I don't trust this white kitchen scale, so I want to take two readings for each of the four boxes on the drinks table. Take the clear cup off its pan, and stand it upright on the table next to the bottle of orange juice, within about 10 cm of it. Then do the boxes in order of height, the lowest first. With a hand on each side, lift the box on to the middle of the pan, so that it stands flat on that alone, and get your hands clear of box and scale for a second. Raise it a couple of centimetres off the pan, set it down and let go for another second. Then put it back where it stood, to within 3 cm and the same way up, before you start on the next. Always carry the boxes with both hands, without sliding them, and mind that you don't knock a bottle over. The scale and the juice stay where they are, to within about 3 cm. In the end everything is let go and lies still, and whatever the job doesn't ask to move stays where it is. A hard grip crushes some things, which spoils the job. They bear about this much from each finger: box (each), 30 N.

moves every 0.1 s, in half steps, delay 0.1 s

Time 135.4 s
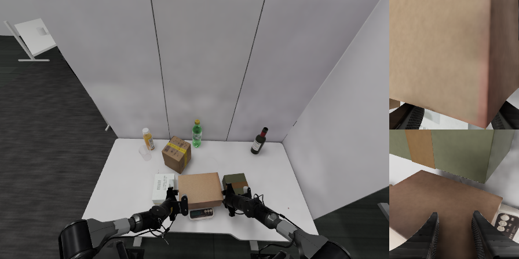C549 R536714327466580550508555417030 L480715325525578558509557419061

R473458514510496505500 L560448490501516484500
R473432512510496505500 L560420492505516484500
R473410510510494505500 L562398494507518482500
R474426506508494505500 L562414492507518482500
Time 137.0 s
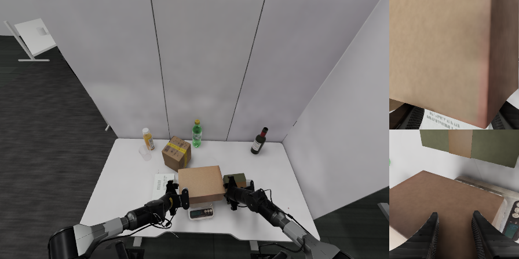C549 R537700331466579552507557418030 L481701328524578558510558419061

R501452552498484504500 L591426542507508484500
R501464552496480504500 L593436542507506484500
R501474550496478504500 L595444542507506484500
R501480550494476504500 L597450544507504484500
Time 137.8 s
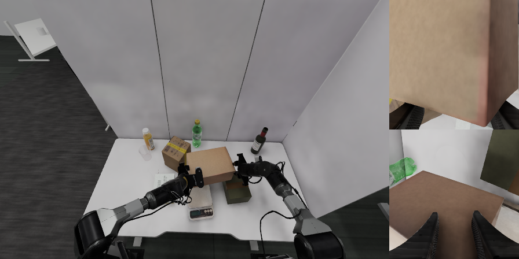C549 R549689353461578548516557420030 L494691345518577561519558421061

R491506545492476506500 L605474548507506484500
R489510545492476506500 L605478550507508484500
R485514545492476506500 L603484552509508483500
R483516545492476506500 L604486554509510483500
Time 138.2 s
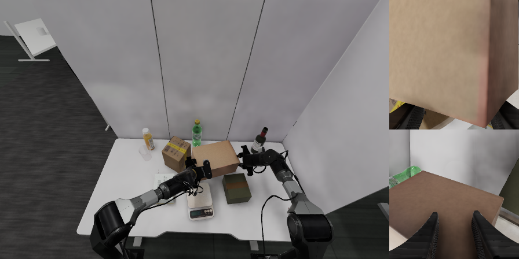C549 R557690365458579546520557420030 L502691354515577562523558422061

R477522546492478506500 L600490556509510483500
R473528544493480508500 L598494556509512483500
R463538542493480508500 L592500556511514483500
R456542541493482508500 L586504557511514483500
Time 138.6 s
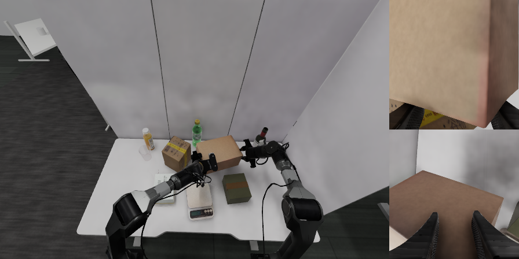C549 R563694377457579544523557421030 L509695364513577562525558422061

R446550537492484506500 L580512557511516483500
R440556534492484506500 L576516555513518481500
R431564524492484506500 L569522548513520481500
R425570521494486506500 L565526540515520481500
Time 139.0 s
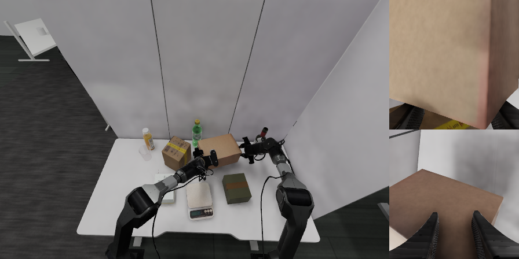C549 R564702386456579543523556420030 L510704374512578561524558422061

R420578509494486506500 L564530528515520481500
R420582501496486506500 L565534518513520481500
R423570491494484506500 L571522508513518479500
R427558482494484506500 L574510497511518479500
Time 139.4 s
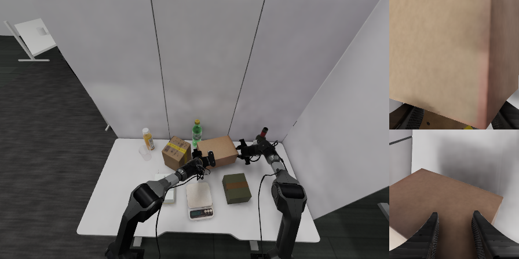C549 R563714391456579544522556420030 L509715379513578561523558422061

R427544478492484506500 L576498493511518479500
R428538476492484504500 L576490491511518481500
R428536474492482504500 L576490491511518481500
R428536472492482506500 L575492489511518481500
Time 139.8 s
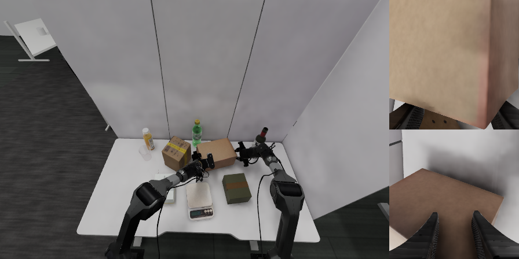C549 R563720391456579544522556420030 L509721380514578561523558422061

R447524481494488504500 L554494493507512488500
R467514492498494502500 L534496498505508492500
R490502503500498500500 L512496499502504498500
R511496511504502498500 L490504499498498502500
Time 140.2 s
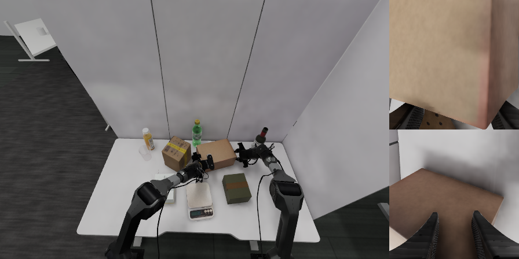C549 R563722391456578544522557421030 L508723380513578562523558422061

R517486513 L478492497
R523476515 L468482494
R523462513 L467458492
R525454509 L474438494
R516450505 L486426495
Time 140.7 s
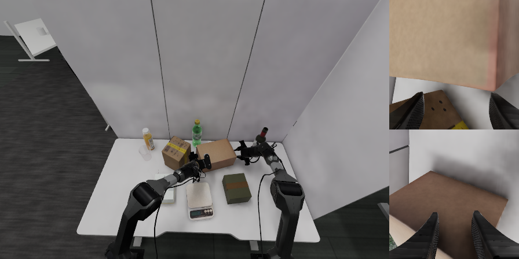C549 R565718393456578545522558422030 L504720379512578561523557422061

R508444502 L490426495
R502440500 L494428496
R500436500 L498424500
R500452502 L500444500
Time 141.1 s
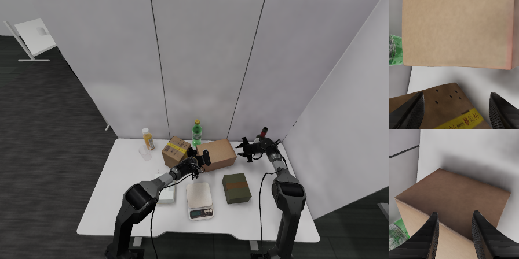C549 R567710394456578544522557421030 L502709378513578561523557421061

R500470502 L502466500
R500486502 L502486498
R500490502 L502492500
R500490502 L502492500
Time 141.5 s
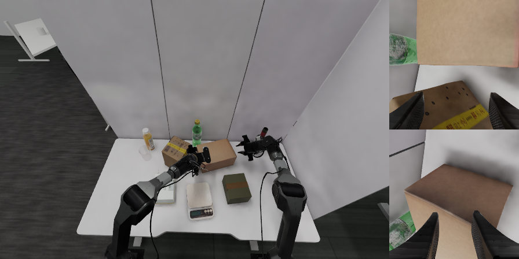C549 R567707393456578544522557421030 L502705379512578561523557421061

R500492502 L502492500
R500492502 L504492500
R500494502 L504492500
L504494500
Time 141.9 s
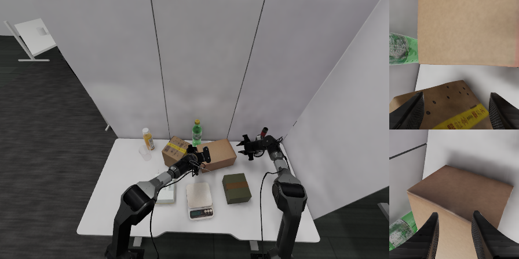C549 R567706394457578544522557421030 L502704379512578561523557422061

L504498498
hold
hold
hold
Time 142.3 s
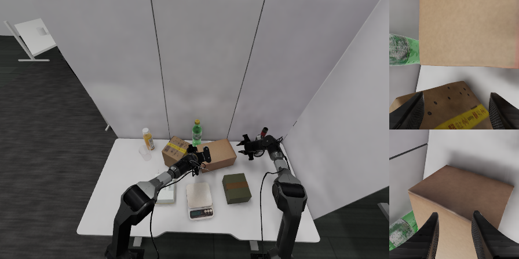C549 R567706394457578545522557421030 L502704379512578561523558422061

hold
hold
R490492497505490490530 L498480498497490490500
R480482495511478479530 L496460496495478478500
R470476494516468473516 L490452499490468469500
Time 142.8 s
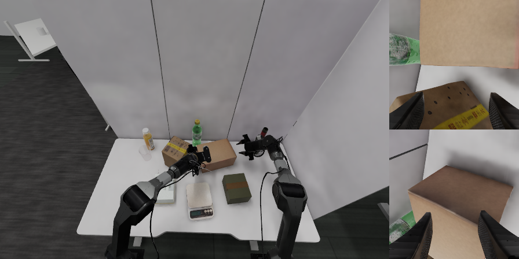C549 R567705394458579545525557422050 L502702378513578561526557422061

R459474492518464471500 L486454503488464465500
R455478491518464473500 L476466507486464467500
R455482491518464473500 L471476512484464467500
R453486491520464473500 L465480514482464469500
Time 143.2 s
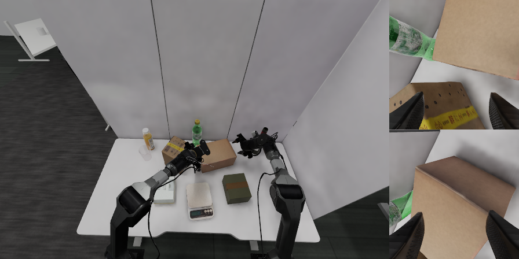C549 R561701392461581544548559435059 L501695378516579559549545425061

R453490491520462473500 L465482514482462467500
R451494493520464473500 L461484514480462467500
R451494493520464473500 L463486516480464467500
R451496493520464473500 L461488516480464467500
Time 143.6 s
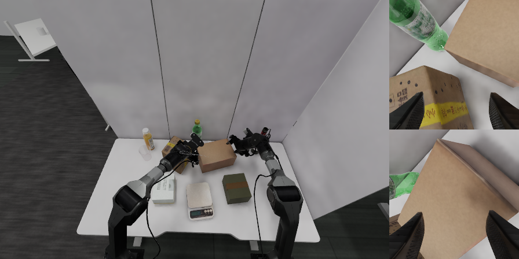C549 R553698390463582544568556453059 L496692380519582554570528434061

R449496493522464473500 L459488517482464469500
R449498493522464473500 L459488519482464469500
R449498493522464473500 L457488519480464469500
R449498493522464473500 L457488519480464467500
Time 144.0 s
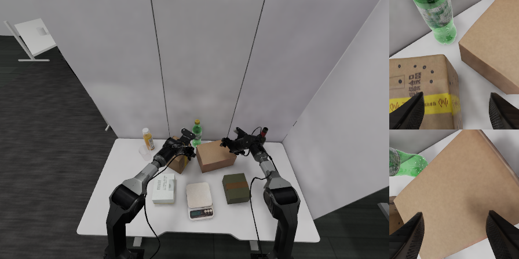C549 R544697388465582545583549474059 L490691382523584550584508447061

R448498495522464475500 L457492519480466467500
R448496495522464475500 L457494519482466467500
R448496495522464475500 L457492521482466467500
R447498493522464475500 L459492521482464469500
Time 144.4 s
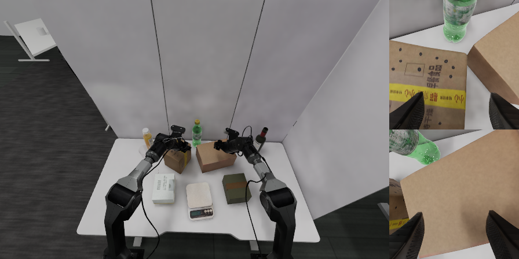C549 R536696387467582547592539497059 L484689385529584546593488464061

R447498493522464475500 L459490521482466469500
R447496493522464475500 L459494521480466467500
R447496493524464474500 L457498521480466467500
R447496493524462474500 L457502521480466467500
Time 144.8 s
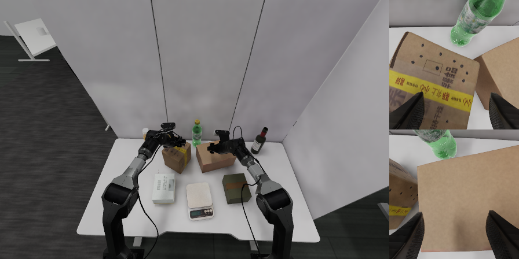C549 R527695385468581549595525520059 L478686387535583544594469484061

R445494493524462474500 L457508521478464467500
R445494491524462474500 L459510521478466467500
R445494491525464476500 L459510521478466467500
R445494493525464476500 L461510520478466467500
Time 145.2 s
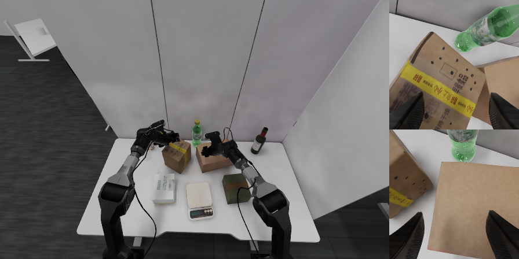C549 R519694383469580551591509542059 L471684390541580543587452506061

R445496493525464476500 L461512522478466467500
R443496491525462476500 L461514522478468467500
R441496494525462476500 L461516520478468467500
R441498494525462476500 L461520520478468465500
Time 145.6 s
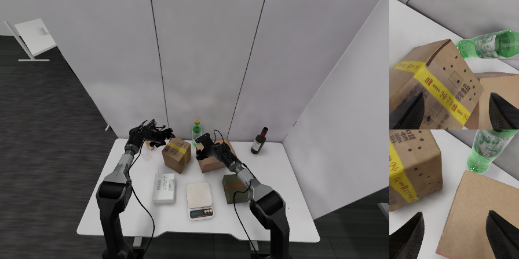C549 R511693380468578554580491559059 L466684393547577543575439527061

R442500496525464476500 L461520518478468465500
R446500495525466478500 L465524518478472467500
R452500497523470481500 L469528514478476471500
R458500499519474485500 L475530510481480477500
